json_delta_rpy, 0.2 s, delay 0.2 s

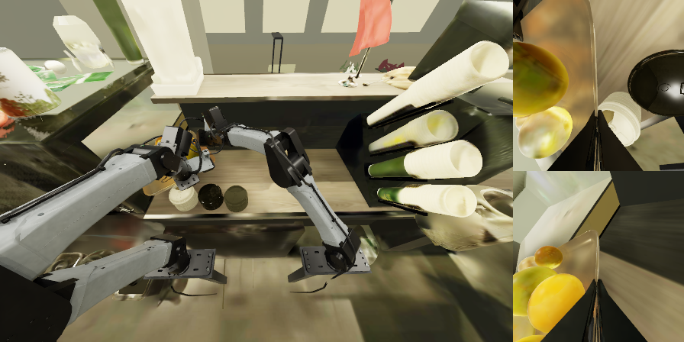R 469 259 129, 45 74 -50, 54 -67 -52, 3. L 260 253 126, 49 19 -85, -69 -51 -51, 3. Camera -82 7 553, 65 -1 -76, -2 -100 0

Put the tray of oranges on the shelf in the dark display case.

{"right": {"position": {"x": 0.1, "y": -0.3, "z": 0.2}, "rotation": {"roll": 0.3, "pitch": -0.1, "yaw": 0.0}, "grip": 0.00}, "left": {"position": {"x": 0.4, "y": 0.0, "z": 0.4}, "rotation": {"roll": 0.1, "pitch": 0.0, "yaw": 0.1}, "grip": 0.00}}
